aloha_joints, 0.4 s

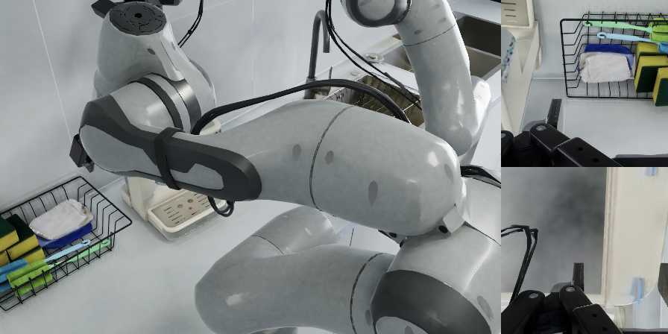R joints 14 32 29 -63 -13 92 137, 584 84 369, -2 3 -100, 99 -10 -2, 55. L joints 1 -64 8 -162 4 126 6, 346 348 386, 47 -2 -88, 1 100 -1, 88. Camera -322 674 914, 55 -56 -62, -71 -70 1
[0.015, -1.115, 0.136, -2.821, 0.067, 2.192, 0.107, 1.00, 0.245, 0.567, 0.508, -1.098, -0.227, 1.608, 2.384, 0.63]

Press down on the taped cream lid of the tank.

[0.015, -1.115, 0.136, -2.821, 0.067, 2.192, 0.107, 1.00, 0.228, 0.500, 0.510, -1.118, -0.193, 1.559, 2.368, 1.00]
